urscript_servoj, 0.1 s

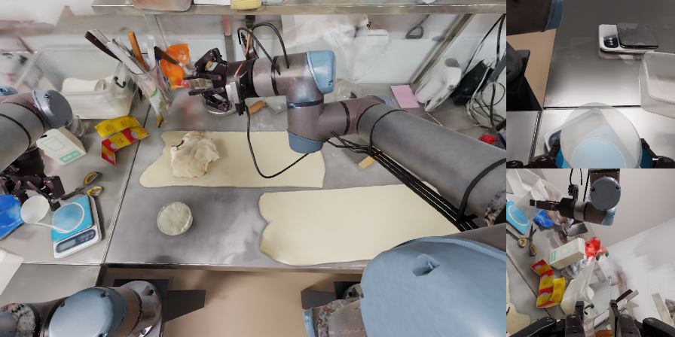R joints 101 -80 112 -176 -31 83, 492 139 388, 24 92 -31, 47 17 86, 30. L joints 104 -87 113 -81 -77 14, 256 590 164, -59 8 -80, 7 100 4, 78. Camera 63 -15 781, 46 1 -89, 1 -100 -1
servoj([1.7697, -1.3987, 1.9594, -3.0648, -0.5408, 1.4448]) # right
rq_move(168) # right
servoj([1.8106, -1.5150, 1.9659, -1.4145, -1.3500, 0.2433]) # left
rq_move(28) # left

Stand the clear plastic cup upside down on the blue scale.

rq_move(167) # right
servoj([1.8082, -1.5169, 1.9612, -1.4077, -1.3514, 0.2411]) # left
rq_move(0) # left
